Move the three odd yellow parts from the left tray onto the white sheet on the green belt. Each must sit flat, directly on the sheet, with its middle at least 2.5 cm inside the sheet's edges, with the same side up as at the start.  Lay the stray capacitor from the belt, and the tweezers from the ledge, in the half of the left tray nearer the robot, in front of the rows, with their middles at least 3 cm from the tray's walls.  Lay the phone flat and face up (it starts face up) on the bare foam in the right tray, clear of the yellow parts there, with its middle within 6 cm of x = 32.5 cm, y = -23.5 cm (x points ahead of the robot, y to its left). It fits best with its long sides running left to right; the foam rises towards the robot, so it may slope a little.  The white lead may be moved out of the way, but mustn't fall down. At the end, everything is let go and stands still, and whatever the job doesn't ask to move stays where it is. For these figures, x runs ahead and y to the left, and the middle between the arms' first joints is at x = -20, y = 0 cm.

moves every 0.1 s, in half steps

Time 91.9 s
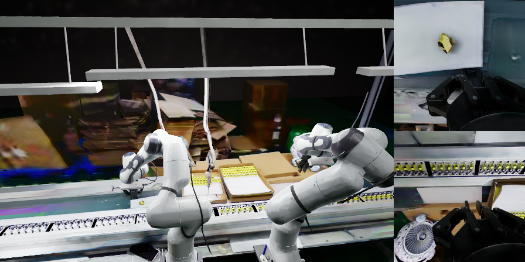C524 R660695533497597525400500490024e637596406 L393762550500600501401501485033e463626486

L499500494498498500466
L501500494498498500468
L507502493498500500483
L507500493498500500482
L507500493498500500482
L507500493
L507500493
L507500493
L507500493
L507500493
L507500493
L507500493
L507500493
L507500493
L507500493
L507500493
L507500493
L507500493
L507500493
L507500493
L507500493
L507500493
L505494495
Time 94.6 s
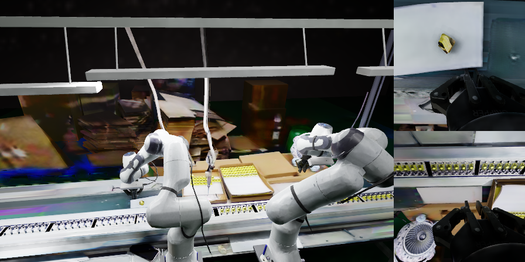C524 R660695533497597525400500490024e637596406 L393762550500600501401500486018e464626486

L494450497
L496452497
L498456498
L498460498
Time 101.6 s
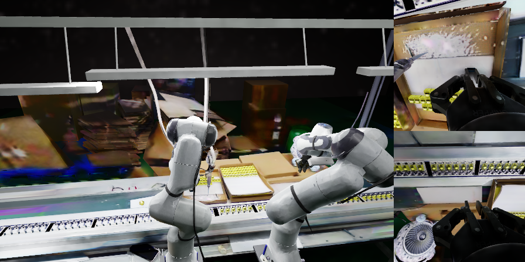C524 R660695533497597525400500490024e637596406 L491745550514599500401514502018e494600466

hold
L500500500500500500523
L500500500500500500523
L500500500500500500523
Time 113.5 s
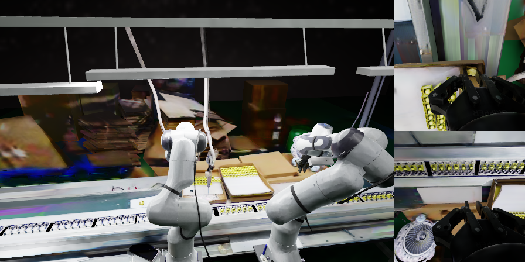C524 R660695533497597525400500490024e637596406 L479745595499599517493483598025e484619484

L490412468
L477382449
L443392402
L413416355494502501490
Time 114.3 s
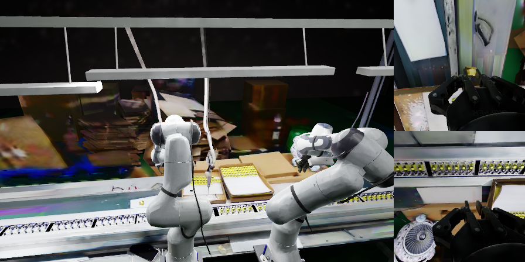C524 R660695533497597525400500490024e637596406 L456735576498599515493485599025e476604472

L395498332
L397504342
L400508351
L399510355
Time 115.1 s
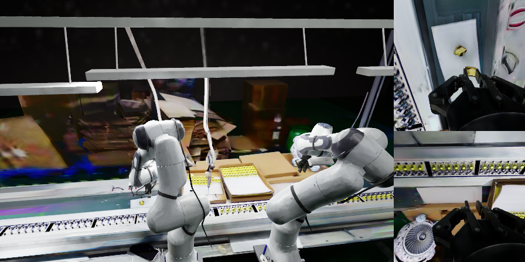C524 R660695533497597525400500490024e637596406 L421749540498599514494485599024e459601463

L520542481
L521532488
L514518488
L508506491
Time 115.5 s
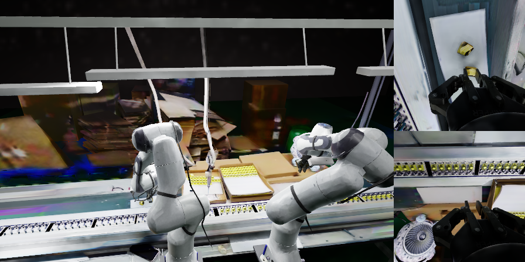C524 R660695533497597525400500490024e637596406 L423757539498599514495486599024e457605467

L503500493
L503496493
L503492493
L506492491
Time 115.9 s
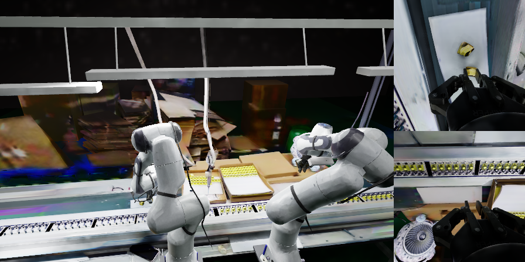C524 R660695533497597525400500490024e637596406 L423758539498599515495485599024e456606468

L506492491
L506492491
L506492491
L506492491
L506492491
L506492491
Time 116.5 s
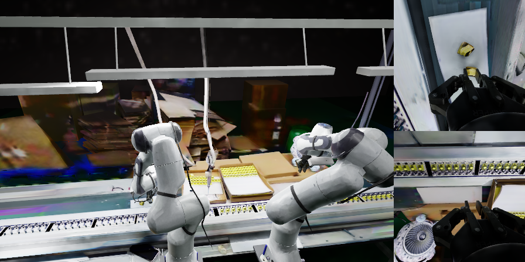C524 R660695533497597525400500490024e637596406 L423758539499599515494485599024e456606468

L506492491
L506492491
L506492491
L506492491
L506492491
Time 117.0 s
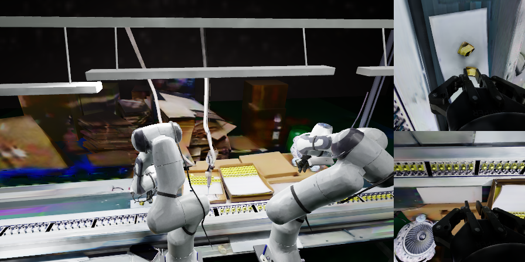C524 R660695533497597525400500490024e637596406 L423758539499599515494485599024e456606468

L505494493
L503494494
L502494498
L500496500
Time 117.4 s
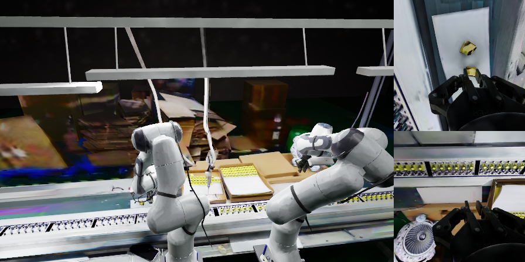C524 R660695533497597525400500490024e637596406 L424757538499599515494485599024e457605467

hold
hold
hold
hold
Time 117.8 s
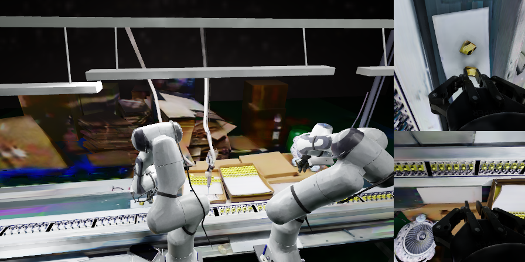C524 R660695533497597525400500490024e637596406 L424757538499599515494485599024e457604467

L500500502500500500519
L500500502500500500519
L500500502500500500519
L500500502500500500511
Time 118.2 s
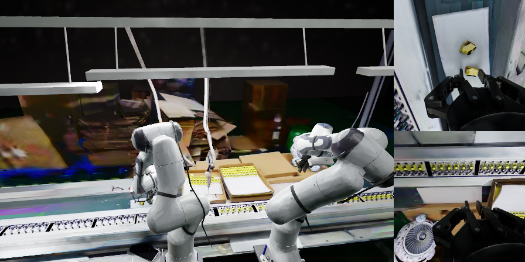C524 R660695533497597525400500490024e637596406 L424757538499599515494485599043e457604466

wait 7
L498482502
L498464502
L508428510500494500500
L519398518500488500500
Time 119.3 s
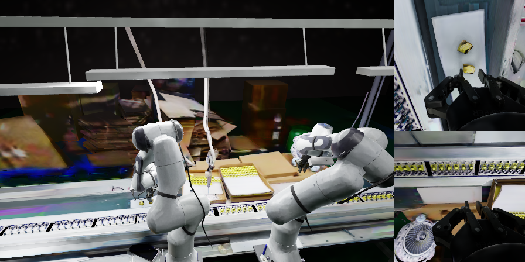C524 R660695533497597525400500490024e637596406 L424752539500599515493485599043e459602464

L555398541498464500500
L586412561494444497500
L612434576493432497500
L616454589492428499500
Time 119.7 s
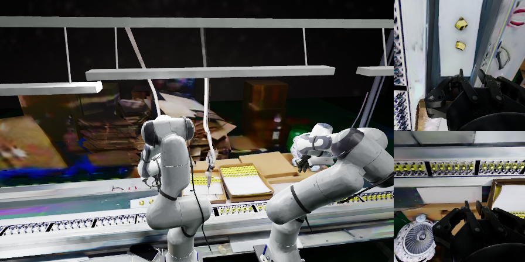C524 R660695533497597525400500490024e637596406 L440737549501599513465488593043e471596460

L606468595492426500500
L594474597490424500500
L587486602489424502500
L581498609489422502500
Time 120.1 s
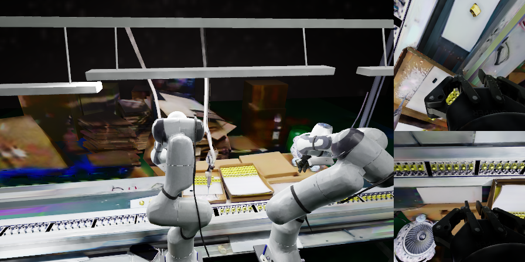C524 R660695533497597525400500490024e637596406 L461729562502600509431495572043e481596463

L582514615489422504500
L583526619489422504500
L583534621491424504500
L585538624491426504500
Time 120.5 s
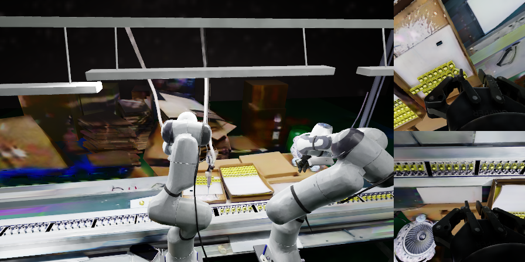C524 R660695533497597525400500490024e637596406 L479728576502600504408500540043e489603471

L572538613493434503500
L560536603493440503500
L535534582495454503500
L516532564497466504500
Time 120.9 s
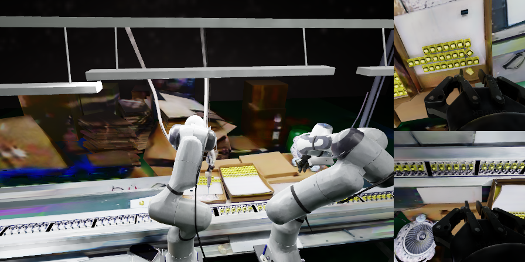C524 R660695533497597525400500490024e637596406 L492730587503600501401503513043e494613479

L495530546499478506500
L482526531499486506500
L477524522499490506500
L477522516499492506500
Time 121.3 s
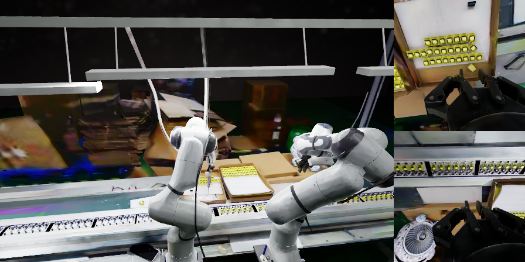C524 R660695533497597525400500490024e637596406 L494730590503600500400503508043e495616481

L477522514499494506500
L479524514501494504500
L481522513501496504500
L488518512
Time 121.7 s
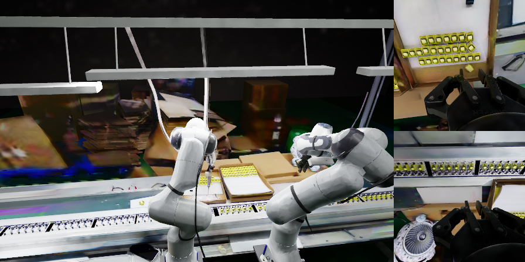C524 R660695533497597525400500490024e637596406 L492732591501600500400501506043e495618482

L494510509
L499502508
L499496504
L498494502
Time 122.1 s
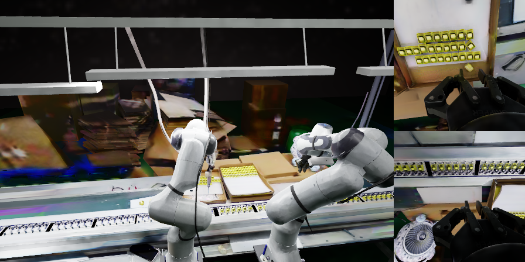C524 R660695533497597525400500490024e637596406 L491734592501600500400501506043e496619483

L498496500
L498498498
L499498496
L499498496
L499498494
L499498494
L499498494
L498510500
L497522506
L496538509
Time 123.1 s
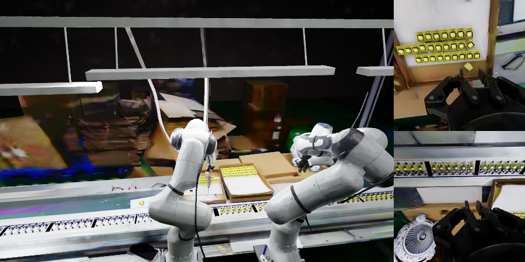C524 R660695533497597525400500490024e637596406 L491734593500600501400500506043e496620483

L496550511
L498544512
L502544511
L506538511
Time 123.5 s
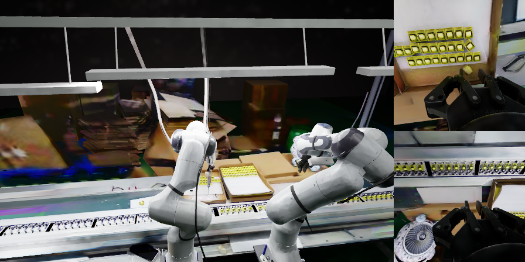C524 R660695533497597525400500490024e637596406 L490740592499600501400499505043e496622485

L506530511
L506528511
L506526511
L506526511
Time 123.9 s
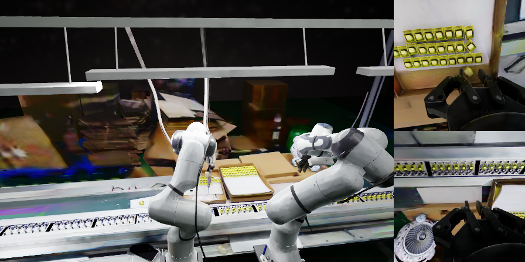C524 R660695533497597525400500490024e637596406 L490742592499600501400499505043e496623486

L506528509
L506528509
L506526509
L506520509
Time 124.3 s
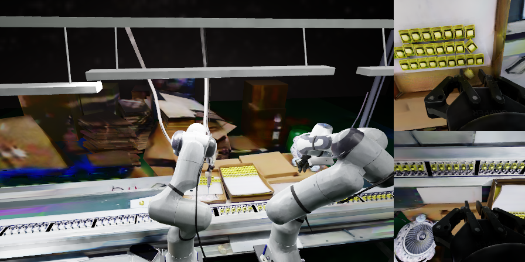C524 R660695533497597525400500490024e637596406 L490745592499600501400499506043e496624486

L506516509
L508512510
L508510512
L508510512
L506510511
L506510511
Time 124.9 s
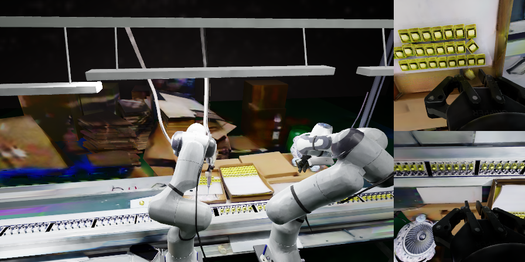C524 R660695533497597525400500490024e637596406 L490746592500600501400500506043e496625486

L504508511
L502504509
L503502505
hold
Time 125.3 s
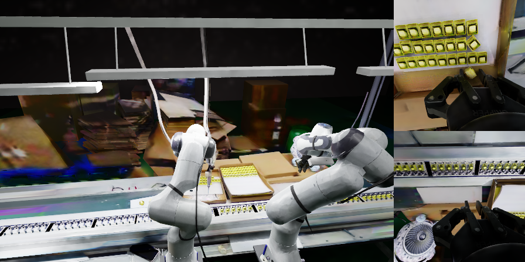C524 R660695533497597525400500490024e637596406 L490747594500600501400500505043e495627487

hold
L501496496
L499498496
L499498496
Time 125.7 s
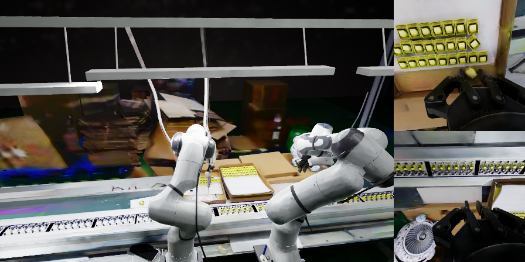C524 R660695533497597525400500490024e637596406 L491747594501600501400500506043e495627487

L499498496
L499498496
L499498496
L499498496
L499498496498500500460
L499498496498500500460
L499498496498500500460
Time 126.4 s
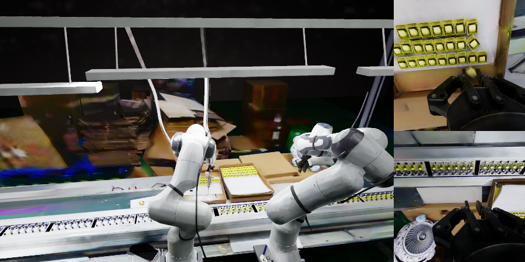C524 R660695533497597525400500490024e637596406 L490747594501600501400500506030e495627487

L501498494498500500470
L501498496498500500470
L501498496498500500470
L501498496
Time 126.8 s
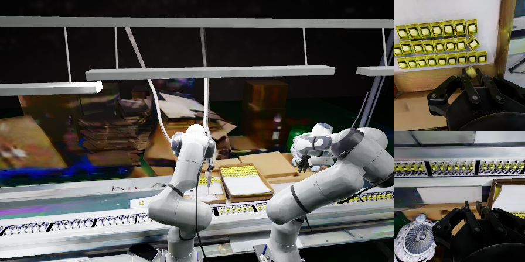C524 R660695533497597525400500490024e637596406 L490747594501600501400501506030e495627487

hold
hold
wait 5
L500486498
L500472498
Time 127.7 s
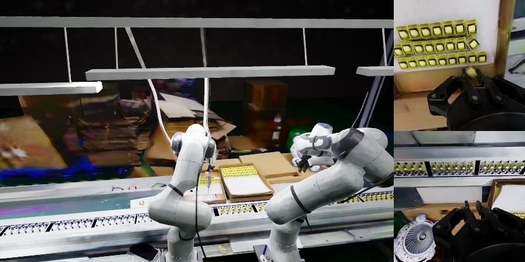C524 R660695533497597525400500490024e637596406 L491746593501600500400501506030e495626487

L501456496
L501444496
L485422485502502502490
L469404472502506502490
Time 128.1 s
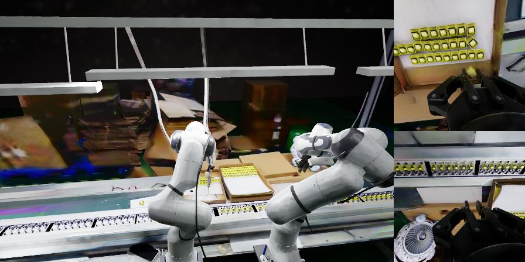C524 R660695533497597525400500490024e637596406 L491738593502600500400502506030e494622485

L424426437501516504490
L388454406501524504490
L360482380501530506490
L347500371503534507490
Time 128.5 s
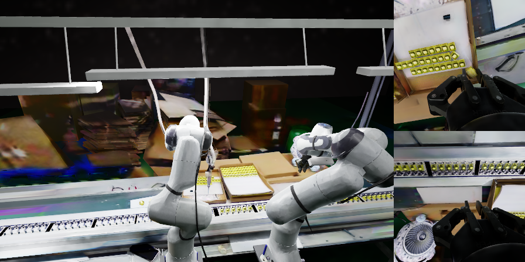C524 R660695533497597525400500490024e637596406 L477730583504600499402504518030e489611478

L352510366505536507490
L364516367505538507490
L377526365504538509490
L387534365504538509490
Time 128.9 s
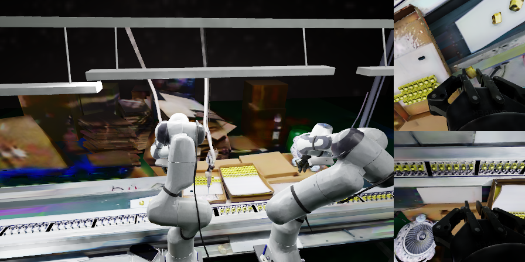C524 R660695533497597525400500490024e637596406 L454734564504600498406505535030e480603471

L397544367507538507490
L403550368507540507490
L424564394507532507490
L446574421505524507490
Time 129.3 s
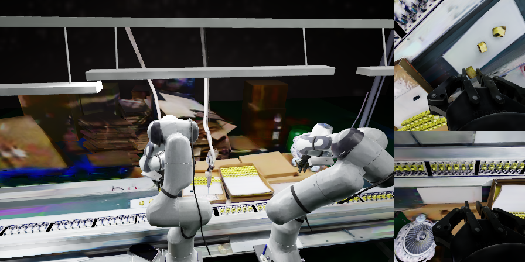C524 R660695533497597525400500490024e637596406 L439743545503600498413504550030e474600467

L475570459505516505490
L492568488505510505490
L499560508505506505490
L499554514505504505490
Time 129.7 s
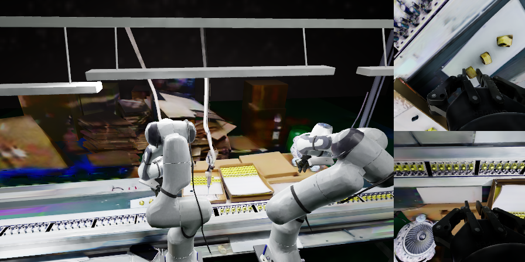C524 R660695533497597525400500490024e637596406 L437752539503600497416504554030e471602469

L499542516507504505490
L494534519507502505490
L494526519507502503490
L494524519507502503490
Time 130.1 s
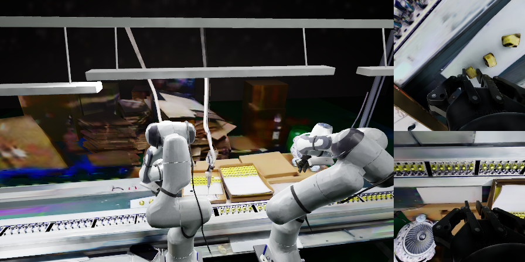C524 R660695533497597525400500490024e637596406 L438756539502600497416503554030e471604471

L494518521506500503490
L494514521506500503490
L494512521506500503490
L494510521507500503490
L494510521506500503490
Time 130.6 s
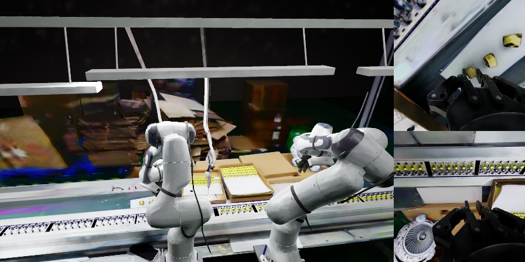C524 R660695533497597525400500490024e637596406 L438757539502600498416503555030e470605472

L494510521506500503490
L495510517
L497508514
L499506508
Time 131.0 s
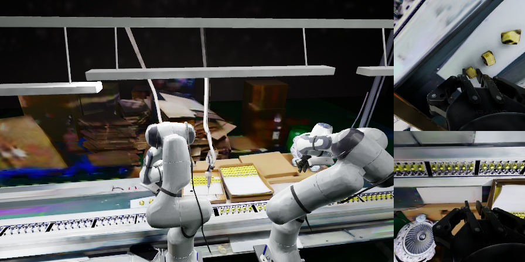C524 R660695533497597525400500490024e637596406 L437758541501600500416501555030e470606473

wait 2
L500496498
L500496498
L500496498
L500496498
L502496498
L502496498
L502496498
L502496498
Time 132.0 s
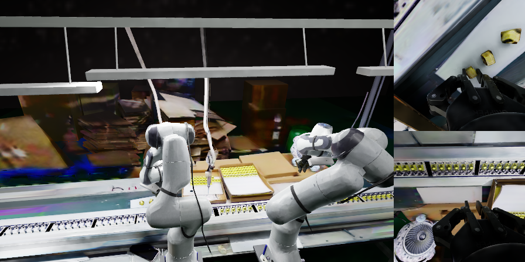C524 R660695533497597525400500490024e637596406 L437759542501600500416501555030e470607473

L502496498500500500515
L502496498500500500515
L502496498500500500515
L500496498500500500508
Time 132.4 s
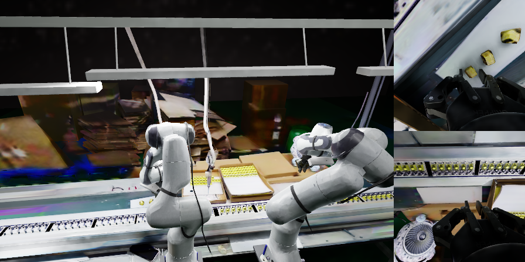C524 R660695533497597525400500490024e637596406 L437758542501600500416500555045e470607473

L501496496
L501498496
L501500496
L501500494
L501500494
L501500494
L501500494
L501482494
L501462496
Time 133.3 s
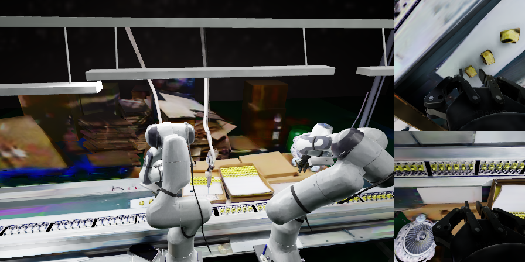C524 R660695533497597525400500490024e637596406 L437758542501600500416500555045e470606473

L493420495
L485386493
L468374488
L457378482
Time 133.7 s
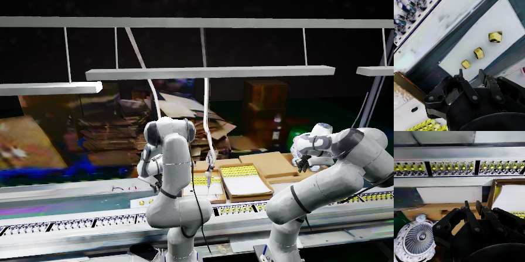C524 R660695533497597525400500490024e637596406 L436746543502600502416501554045e471600466

L459408480
L465440481497504504500
L477472483495504505500
L482494486495504505500
